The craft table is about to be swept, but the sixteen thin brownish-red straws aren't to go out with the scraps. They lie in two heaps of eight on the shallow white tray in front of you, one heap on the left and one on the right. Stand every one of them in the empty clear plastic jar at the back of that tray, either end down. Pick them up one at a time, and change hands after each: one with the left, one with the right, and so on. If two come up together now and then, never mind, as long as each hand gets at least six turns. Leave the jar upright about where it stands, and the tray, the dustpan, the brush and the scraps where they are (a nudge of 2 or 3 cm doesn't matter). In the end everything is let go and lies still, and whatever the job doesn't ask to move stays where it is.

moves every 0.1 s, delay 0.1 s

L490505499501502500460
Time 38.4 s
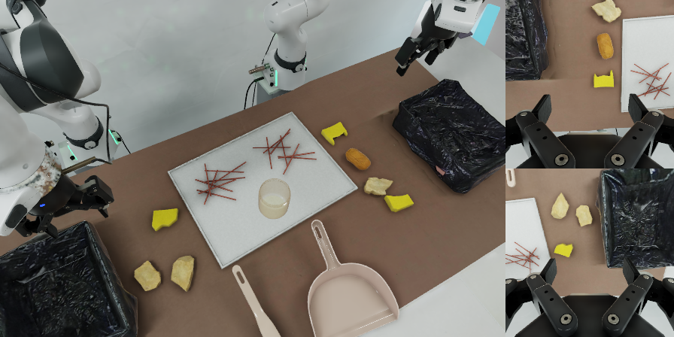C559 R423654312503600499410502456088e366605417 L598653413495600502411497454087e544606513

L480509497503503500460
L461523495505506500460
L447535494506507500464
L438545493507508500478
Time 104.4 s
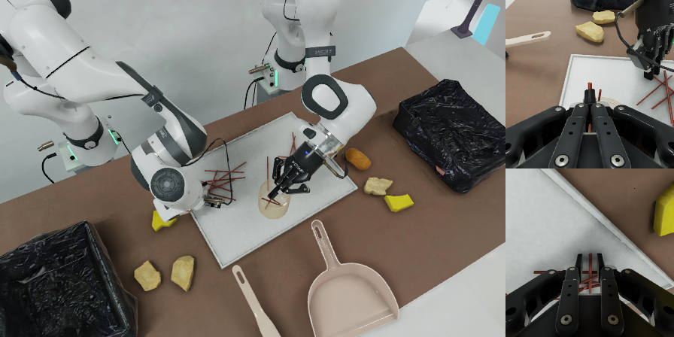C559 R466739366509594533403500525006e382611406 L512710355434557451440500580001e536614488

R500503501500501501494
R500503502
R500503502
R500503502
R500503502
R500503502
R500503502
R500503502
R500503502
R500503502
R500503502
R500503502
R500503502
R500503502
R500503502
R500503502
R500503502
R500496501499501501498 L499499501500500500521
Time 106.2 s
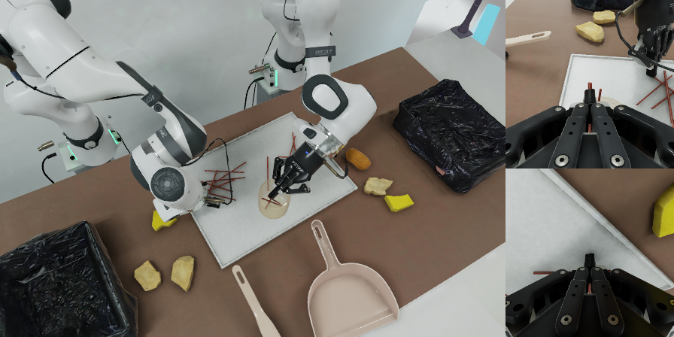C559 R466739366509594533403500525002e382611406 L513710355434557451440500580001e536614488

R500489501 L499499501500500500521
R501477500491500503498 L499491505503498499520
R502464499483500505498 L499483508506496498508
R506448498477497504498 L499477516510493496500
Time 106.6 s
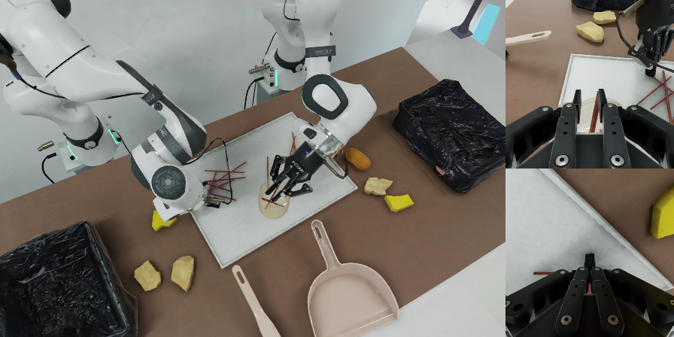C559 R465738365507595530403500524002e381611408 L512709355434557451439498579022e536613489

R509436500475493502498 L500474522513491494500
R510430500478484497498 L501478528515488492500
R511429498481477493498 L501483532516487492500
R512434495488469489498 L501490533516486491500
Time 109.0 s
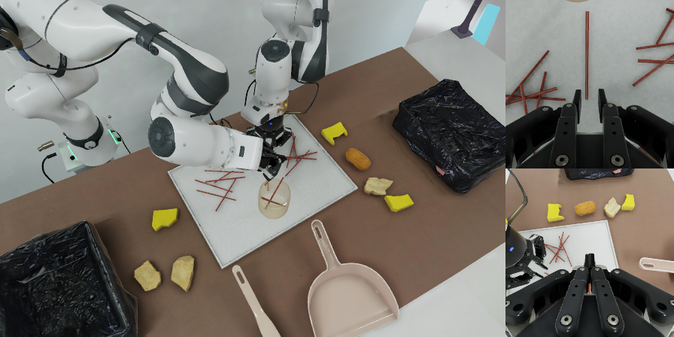C559 R521682369567567532542502409002e382609414 L512729403498599484400498499022e536606513

R521485507502497494498 L501513492
R515485504503498495498 L500506490
R513485504503499495498 L500503490
R512485505503499496498 L499502490
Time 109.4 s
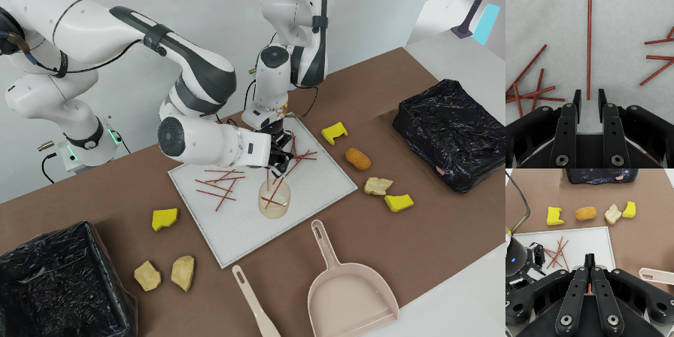C559 R524682370568566533544499410002e384610412 L513733403499599485400499499022e536606511

R512486505503499496498 L499502490
R510488505503499497498 L499503492
R507493504502499498498 L499503493
R503497503 L500502494
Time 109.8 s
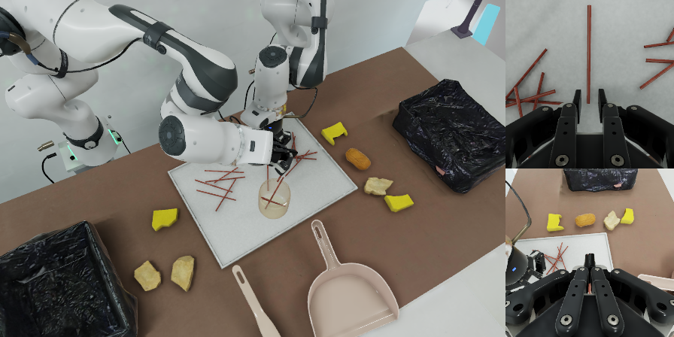C559 R527679370570563534544499410002e385610412 L513733402500599483400500500022e536606510

L500500495
L500499497
L500499499
L500499500
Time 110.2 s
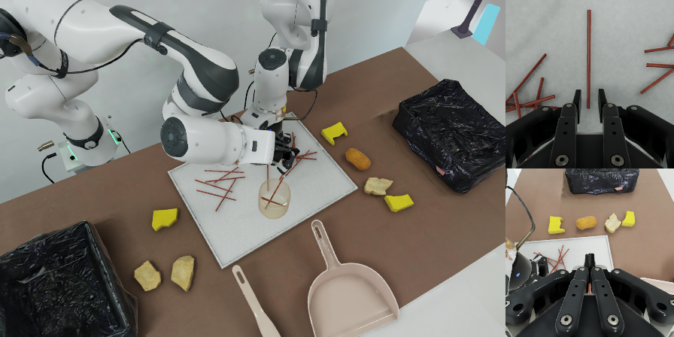C559 R528679371570563535545500411002e385611412 L513733401500598483400500500022e535606509

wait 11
R497508499 L500503501
R495517499 L499508501
R492530498 L499511501
R490540496 L499514501
R489547493 L499514501
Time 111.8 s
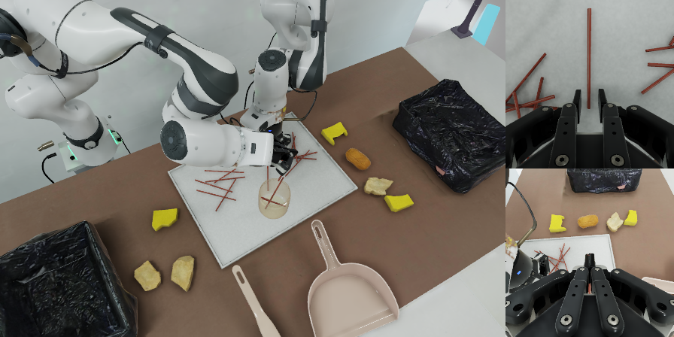C559 R527682372569562536546500411002e385611411 L513734401501599484400501500022e535606508

R489549492 L499513499
R490547492 L499511499
R491542493 L499509499
R493532494 L499506499
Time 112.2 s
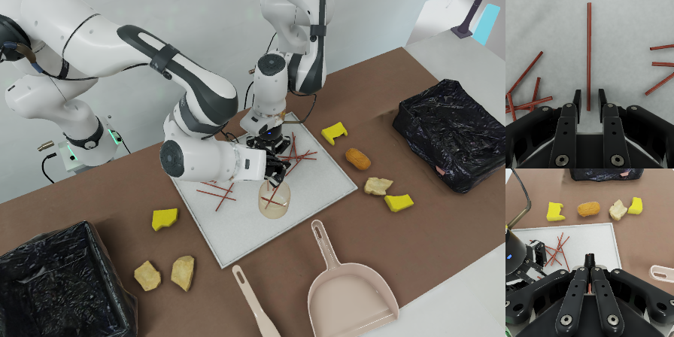C559 R524695371569562536546500411002e387612409 L513737401501599484400501500022e535607506

R495526495 L499505499
R496522495 L499505499
R496520496 L499505499
R496518496 L499505499
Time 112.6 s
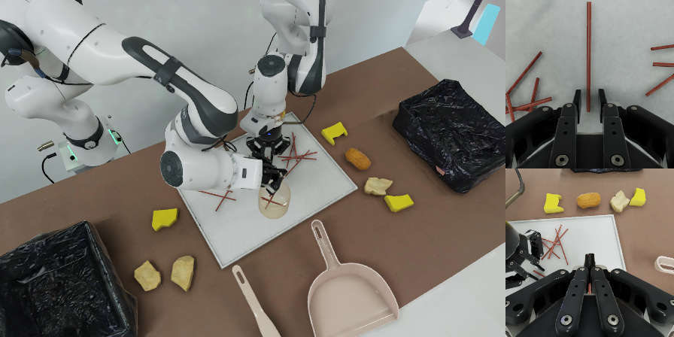C559 R522702370569562536546500411002e388613408 L513738401501599484400501500022e535607506

R497516496 L499505500
R497515496 L499505500
R497515496 L500505501
R498514496 L500504501
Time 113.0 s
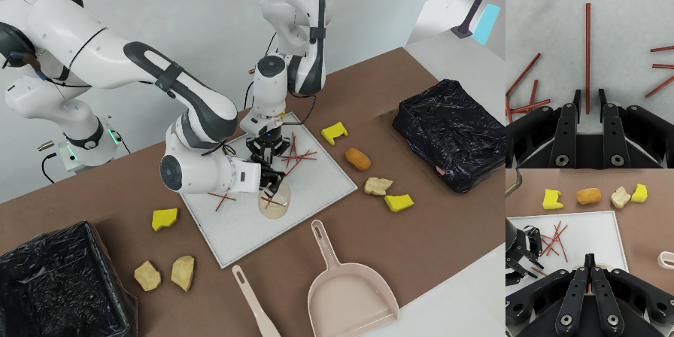C559 R521705370569562536546500411002e389613407 L512739401501599483400500500022e535607505

R498513497 L501502501
R498513497 L501501500
R498511497 L501501500
R499509497
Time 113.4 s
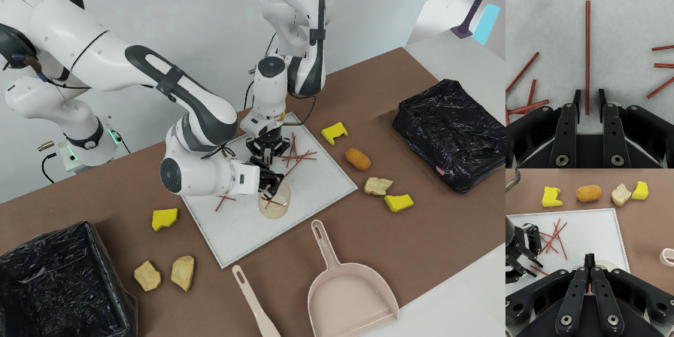C559 R521707369569562536546500411002e389614406 L513740401500599483400500500022e534607505

R499507497
R499506497
R499506497
R499506497
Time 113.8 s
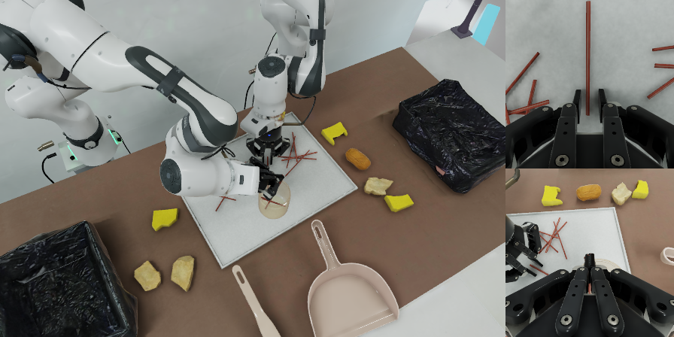C559 R521708369569563536546500411002e389614406 L513740401500598483400500500022e534607505

R500506498
R500504499
R501502500
hold
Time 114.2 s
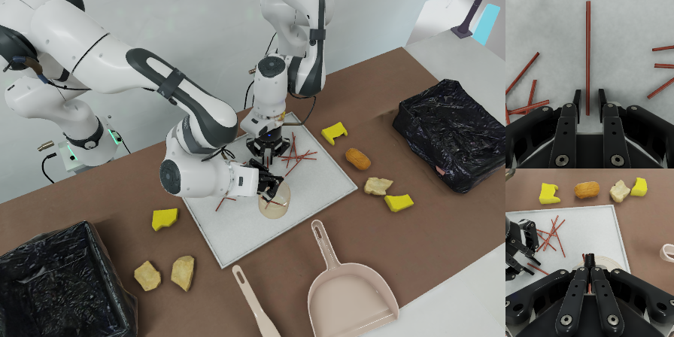C559 R520709369570563535545500411002e389614406 L513740401500598483400500500022e534607505

hold
hold
R500499500500500500525 L500501500500500500478
R500499500500500500525 L500501500500500500478
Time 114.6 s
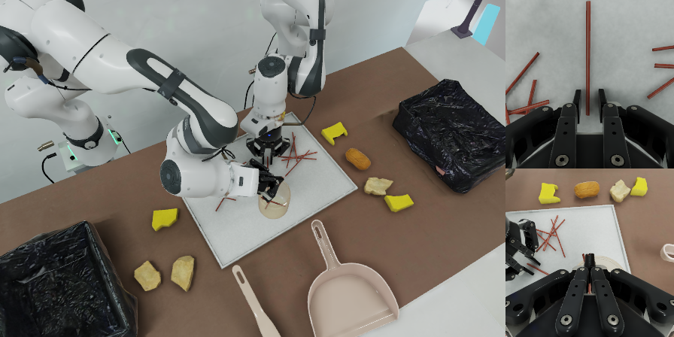C559 R521709369570563535545500411002e389614406 L513740401500598483400500500021e534607505

R500499500500500500525 L500501501500500500480
R500499500500500500512 L501502501500500500495
hold
hold
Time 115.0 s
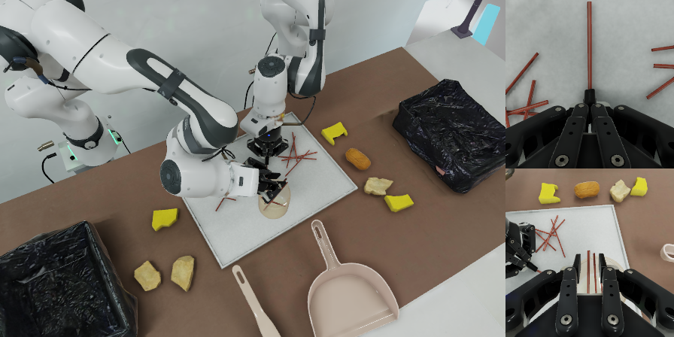C559 R521709369570563535545500411027e389614406 L512740401500598482400500500001e534607505

hold
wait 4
R495489499499498501500
R491480499497496503500
R473473497491489508500 L501495503501500500499
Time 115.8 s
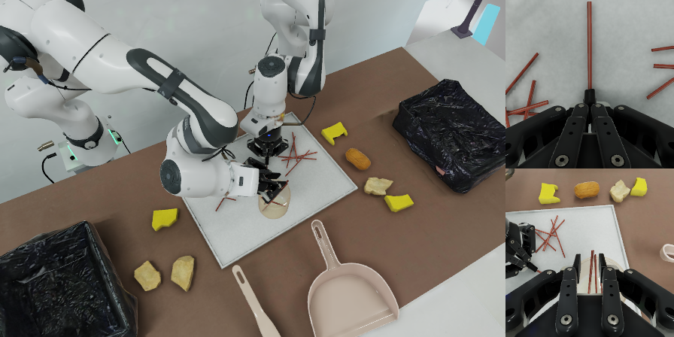C559 R521709368570563535545499411027e389614406 L512740401500598482400500500001e534607505

R456469496486484513500 L501488505502500500499
R440479494484480517500 L501476508510499500499
R431491494483478519500 L501463511519499501499
R429510494484477520500 L498444510524494504499
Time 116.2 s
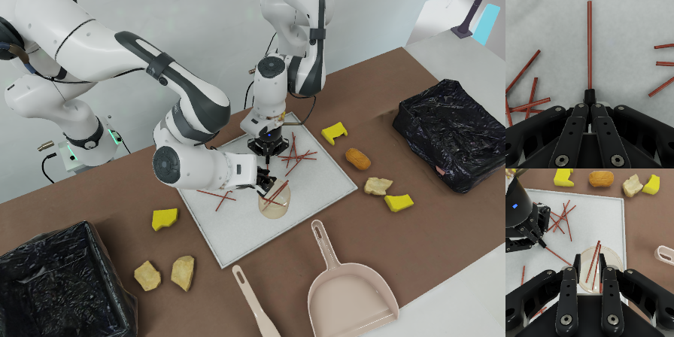C559 R511702367557574536561492421027e384611410 L513739402502599487400501499001e535607505

R431524495485478520500 L494430506525489507499
R439533496487480518500 L490422498518478512499
R445536497489481515500 L488421493511469515499
R452536497492484513500 L488427488503461517499
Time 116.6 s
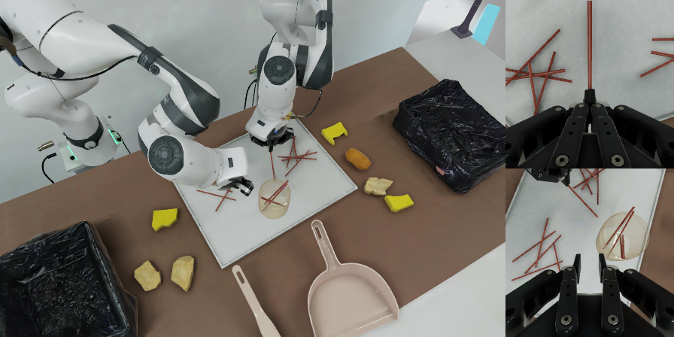C559 R494707365536587534578493437027e381609412 L515723404498600509402499483001e535607506

R457535496493486511500 L488432487498457519499
R463534496495489510500 L488438486496454521499
R468534495495491509500 L487442486495453522499
R473534495496493507500 L487446481495452524499
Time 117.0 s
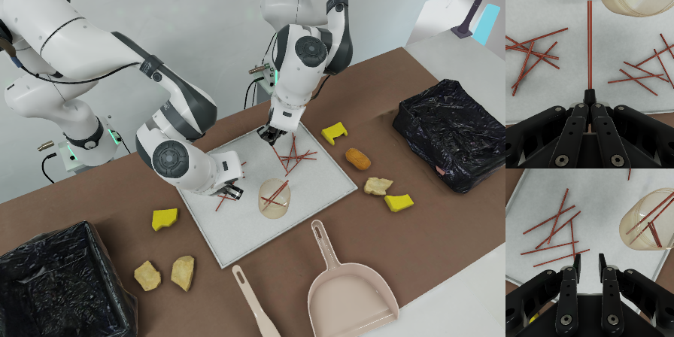C559 R484717365523592533586497449027e381609411 L514705396477597501425482436001e537606511

R477535494497494506500 L487451479496452526499
R480535493497496505500 L487456478499453529499
R482535492497497504500 L488458476500455530499
R485532492497497504500 L489460472503457532499
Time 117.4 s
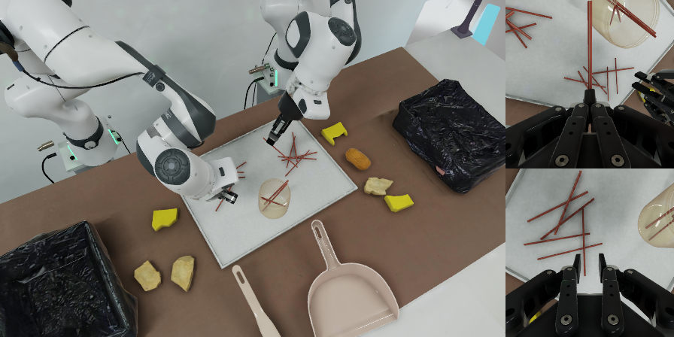C559 R480724365519593533588499452027e382610410 L512696388460590484466469411001e539605515

R487529493497498503500 L488461468504458534499
R489521493497498503500 L488463463505461536499
R490514494498498503500 L488466457506463536499
R491508494498498503500 L487471449507467535499
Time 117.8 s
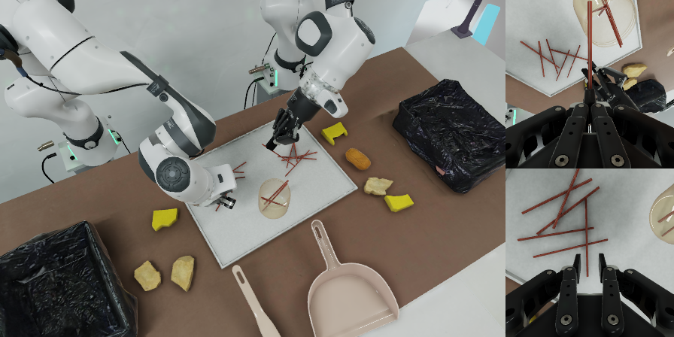C559 R478731365518593532588499453027e383611408 L511688378444576466518471406001e539605515

R492506494498499503500 L487475442508471535499
R492506494498499503500 L486478438506478530499
R492506494498499503500 L487480436505483525499
R493505495498499502500 L488481443502489518499
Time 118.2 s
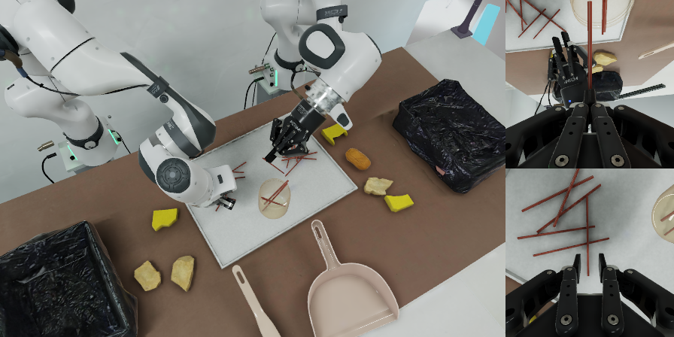C559 R478731364517593532589499454027e384611408 L510685366436561454552491415001e539607508

R495504497 L489481452500493514499
R498503499 L490480466498497510499
L490478477497499507499
L491477485496500506499
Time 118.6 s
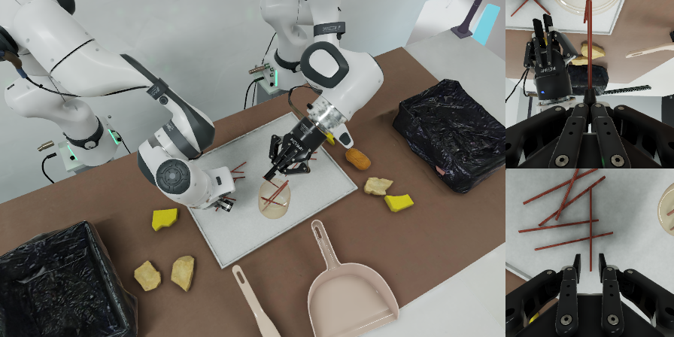C559 R476733363516594531589500454027e384611408 L509686355434557451560500420001e539609498

L490475490496500506499
L490476492496500505499
L490477492496501505499
L491480494496501504499
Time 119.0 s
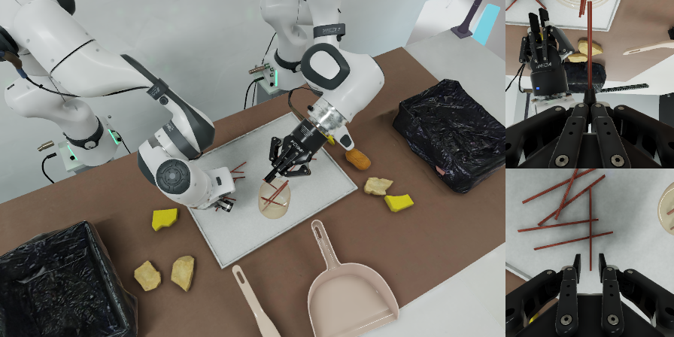C559 R476733363516594531589500454027e384611407 L509684353434555450561501421001e539610497

L492487497497501503499
L495494499
L497499501
L500501502
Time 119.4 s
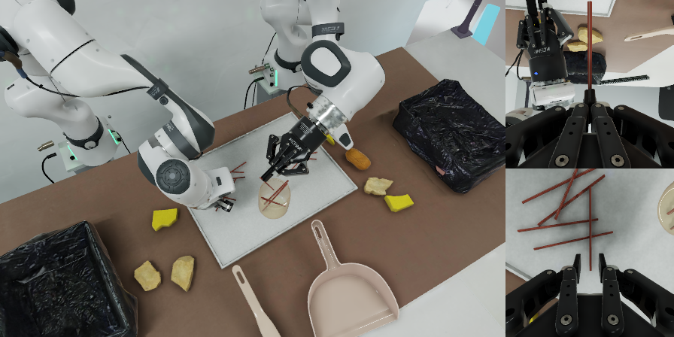C559 R476733363516594531589500454027e384611407 L507680351432552449561501420001e539610497

L501501502
L502502502
L501502502
L500502502
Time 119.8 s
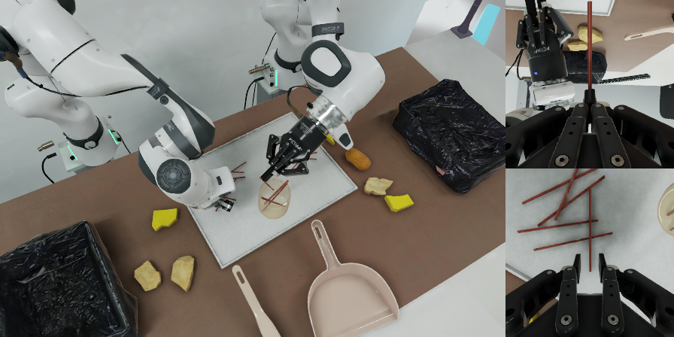C559 R476733363516594531589500454027e384611408 L507680351431552449560500420001e539610497

L500502502
L500502502
R499504500 L502510503501500499499
R499509501 L504518504
R499512501 L506528505501501498499
R499513501 L508536504
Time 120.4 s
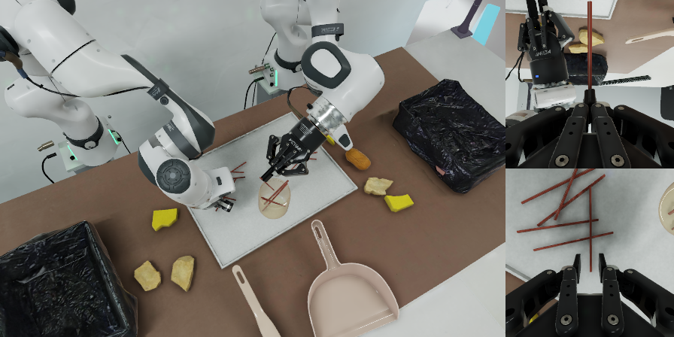C559 R476734363516594530589500454027e384611407 L507683353431552449560500420001e539610497

R500512500 L510541503
R501510500 L510543502
R501507500 L511541502
R501505500 L510536501
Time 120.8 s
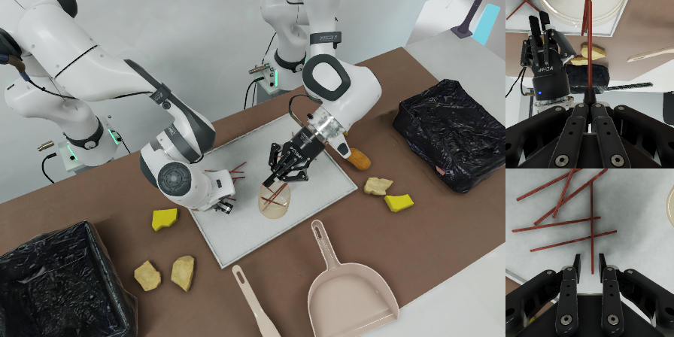C559 R476738363515594530588501453027e385612406 L509696355431553450559500419001e539611493

R501503500 L509526500
R501502500 L508521499
L507517499
L507516499
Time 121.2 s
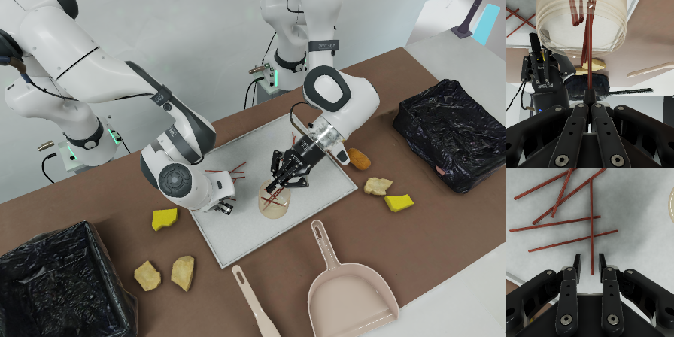C559 R476738363515594530588501453027e385612406 L511703355431553450559500419001e539612491

L506513499
R501501500 L506512498
R501502500 L505511498
L505511498
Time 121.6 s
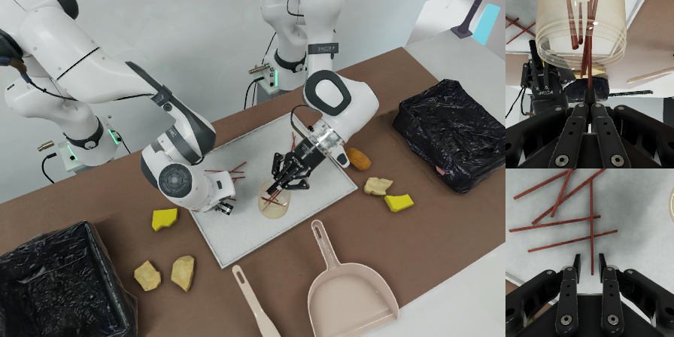C559 R476739363515594530589500454027e385613406 L512706356431553450559500419001e539613489

L505510498
L505509498
R501501500 L505508498
L504506498
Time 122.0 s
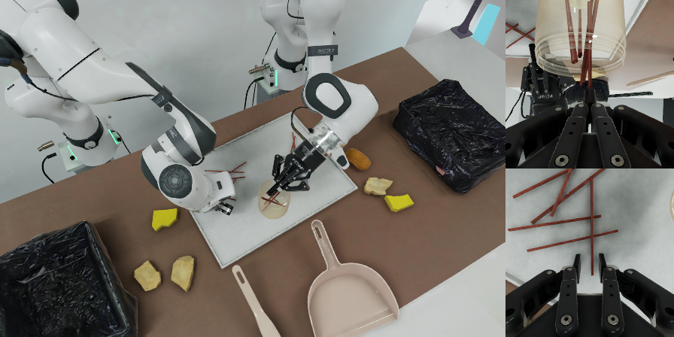C559 R476739363515594530589500454027e386613405 L512708356431553450559500419001e539613489

R501502500 L504504498
R501502500 L504503498
R501502500 L504503498
R501502500 L503503498
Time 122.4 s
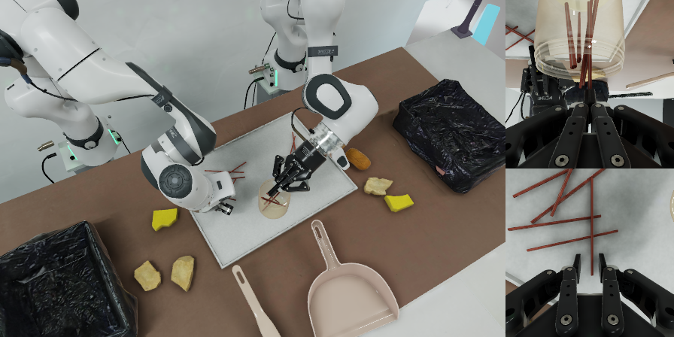C559 R476739363515594530589500454027e386613405 L513709356431553450559500419001e540614488

R501502500 L501502498
R501502500 L500501498
R501502500
R501502500
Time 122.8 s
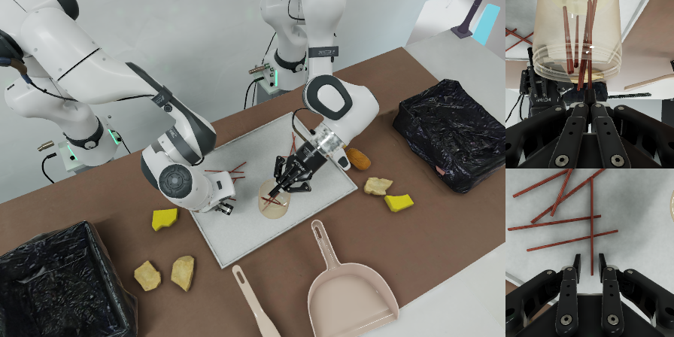C559 R476739363515594530589500454027e386613405 L513710356432553450559500419001e540614488

R501502500
R501502500
R501502501
R501502501500501500473 L500499499501500499526
R501502501500501500473 L500499499501500499526
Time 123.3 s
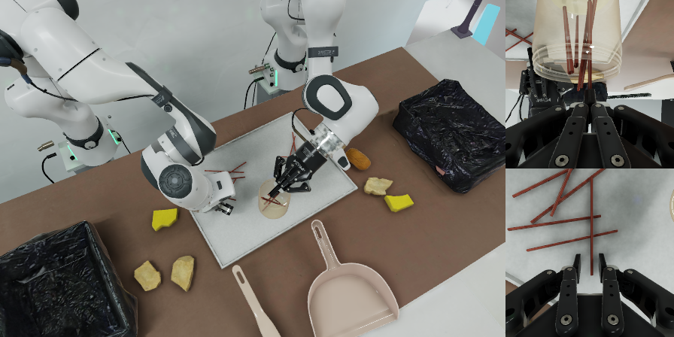C559 R476739363516594530589500454027e386613405 L513710356432553450559500419002e540614488

R500502501501501500474 L499499499501500499525
R498502502501501501490 L499500500501500500512
R498502502
R498502502
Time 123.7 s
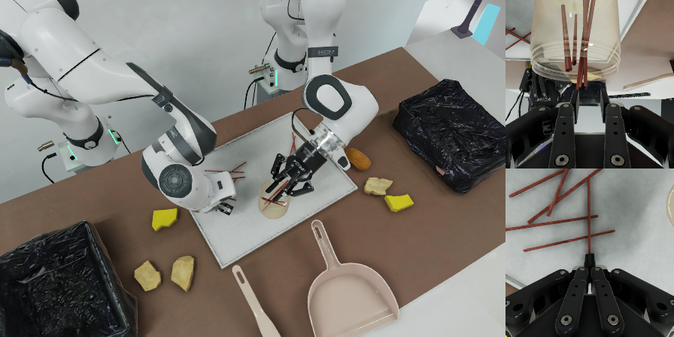C559 R476739363516594530589499454002e386613405 L513710355432553450559499420027e540614488

R498502502
R498502502
R498502502
R498502502
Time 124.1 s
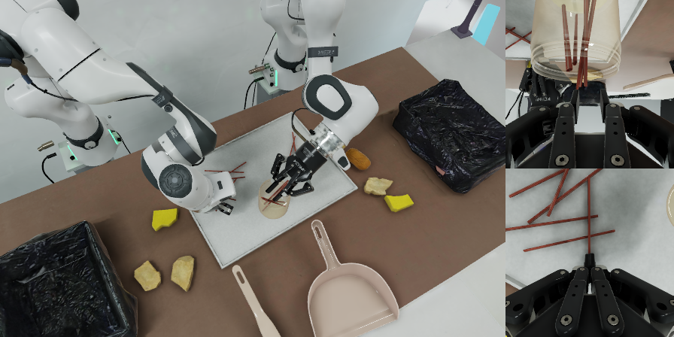C559 R476739363516594530589499454002e386613405 L513710355432553450560500420027e540614488

R498502502
R498502502
R498502502 L502492504500502497500
R498502502 L505484507501503495500
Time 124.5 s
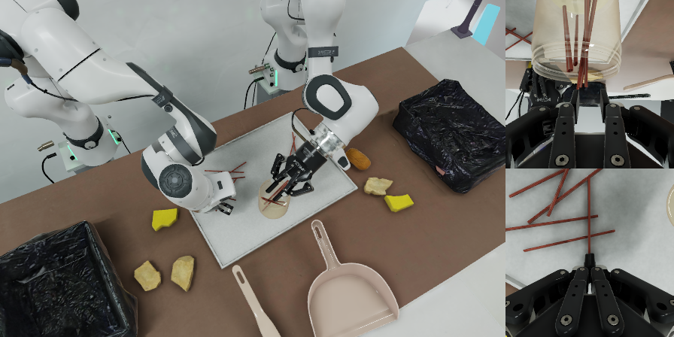C559 R476739363516594530589499454002e386613405 L513710356432555451559500419027e540613488

R498502502 L510477514501505492500
R498502502 L515471520501506490500
R498495502 L519472528501508489500
R498488502 L521475533501509489500
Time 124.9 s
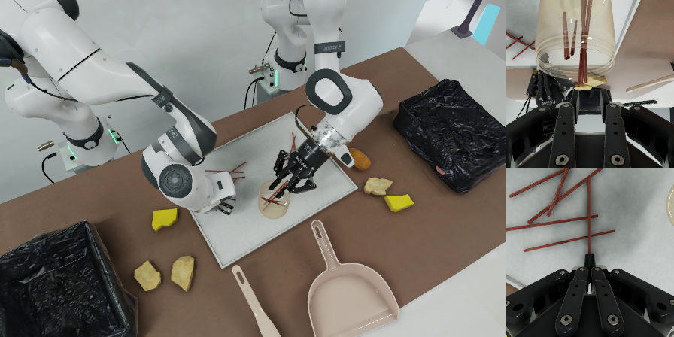C559 R476739363516594530589499454002e386613405 L516706357435562455554497416027e540612490

R498474502493501505498 L521482537502510490500
R498460501487501509498 L521489541503510490500
R499441501482508513498 L521495543504510490500
R500425503480514514498 L520498544504511490500
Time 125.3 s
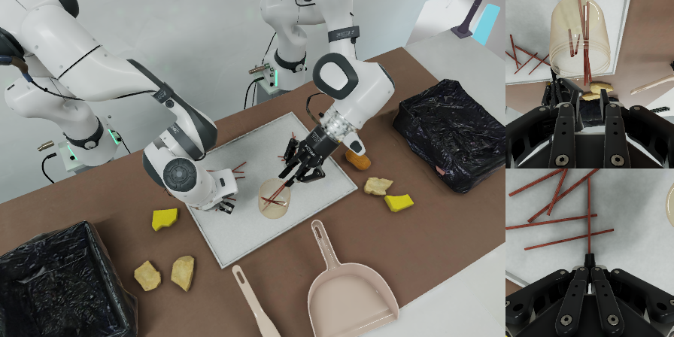C559 R477737362513596524589500454002e385612407 L522702363440571463545491411027e541610496

R500416503484527512498 L520500545504511490500
R499414502489537510498 L520502544504511491500
R499421499497546507498 L519504544504511491500
R500430497503551505498 L519506544504512491500
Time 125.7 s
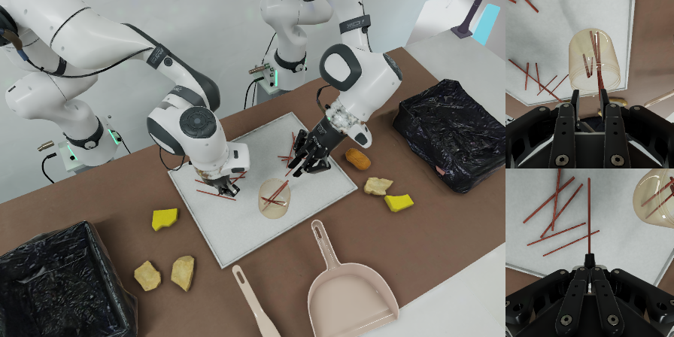C559 R481717365507599510573502432002e380608416 L529703372446580472534490406027e542609500

R502440496510554503498 L519508544504512491500
R505446499515556502498 L518510544504513492500
R506450499519557502498 L518512543504513492500
R507452500521558504498 L518514543504513493500
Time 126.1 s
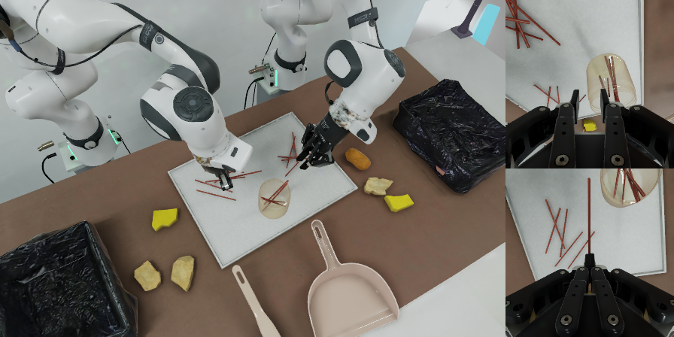C559 R483701365511598516528512405002e378607418 L535707380453587482523492403027e542608502

R510455501523558506498 L518516542504513493500
R513458502524557508498 L517518542504513494500
R516462502526556510498 L517520542504513494500
R518465503528555512498 L516522541504513495500
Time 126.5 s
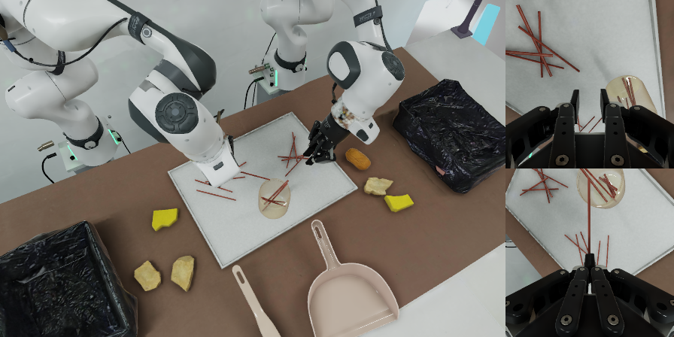C559 R487691367521593529470534411002e378607416 L541713387460591491512495401027e543608502

R519468503530554514498 L515526540504512496500
R521469503532553516498 L514529538504511497500
R523471503533551518498 L513534534503509498500
R525472503534549520498 L513538530502507499500
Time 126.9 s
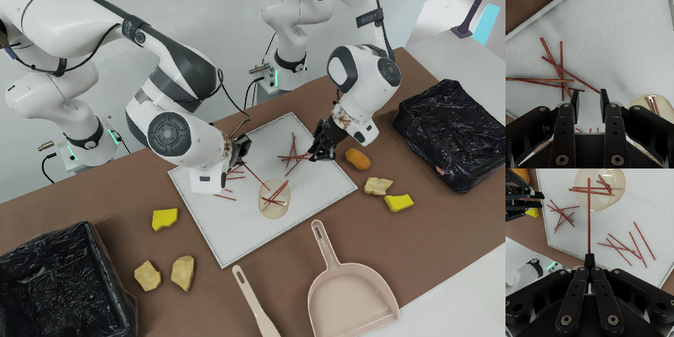C559 R495684369531584544421549462002e381609411 L546722396466594499501500400027e543608502

R528475505535546522498 L510537523501505499500
R531477506536544523498 L508535519500504500500
R535482507535541523498 L505523514500503500500
R539486507535537524498 L503513511500503501500
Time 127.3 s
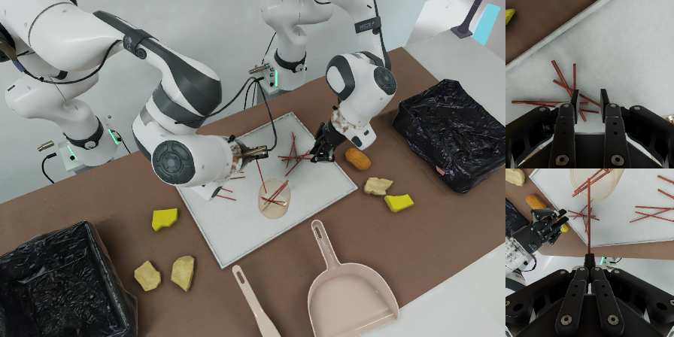C559 R504680371538574555408537514002e385612407 L548730400467594501499501400027e543609500

R540490509529529521498 L501506509
R541493511525523518498 L501503509499502502500
R535493510517515513498 L501502508
R529493508512510509498 L501502508
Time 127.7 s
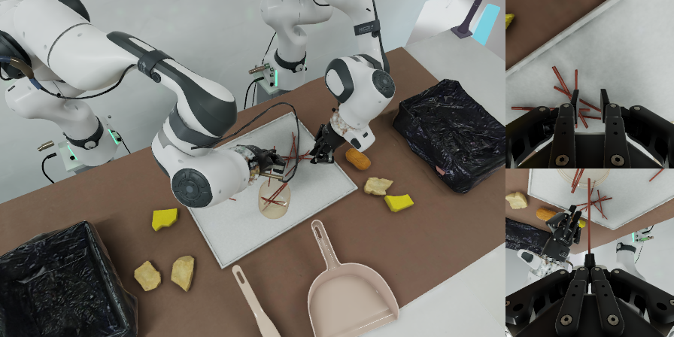C559 R515682373543565563413509549002e392617401 L548732400468595502498501400027e543609499

R519489504506506505498 L500502508
R511486502503503503498 L499501506
R505484501502502502498 L498499504
R502484502 L497497502
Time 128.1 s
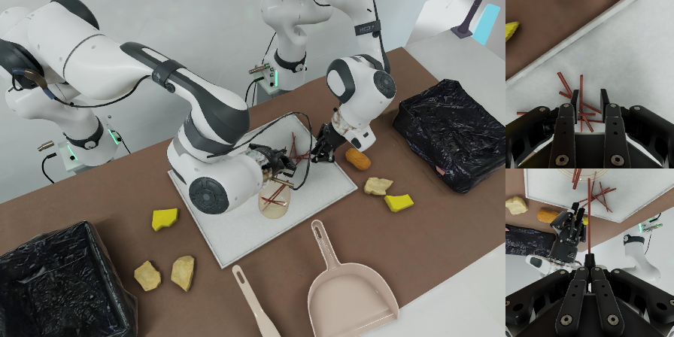C559 R521683374543562565416501554002e396621398 L549734402467594502496501400027e544609499

R501484502 L497496501
R501485502 L498496501
R500487503 L498496501
R499491503 L499497501
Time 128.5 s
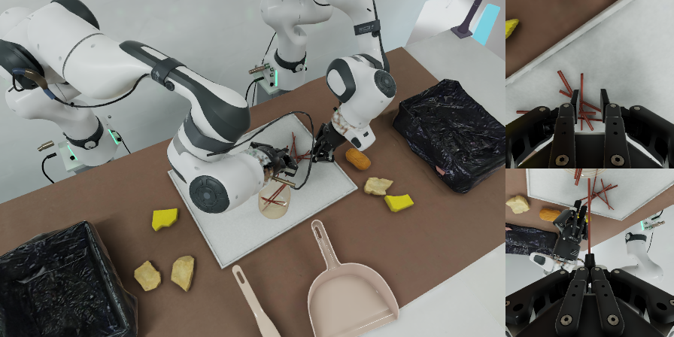C559 R522681374544562565417500555002e396621398 L549733402466594501497500400027e544609500

R498495503
R497499502
R497500501
R497501500
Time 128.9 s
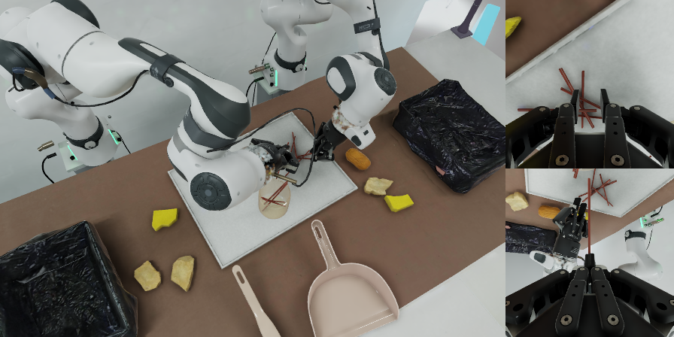C559 R522679375543562566417500555002e396621398 L549733403466594501497500400027e544608501

R498501500
R498501500
R498501500
R498501500
R498501500
R498501500
R498501500
R498501500
R498501500
R498501500
R498501501
R498500501
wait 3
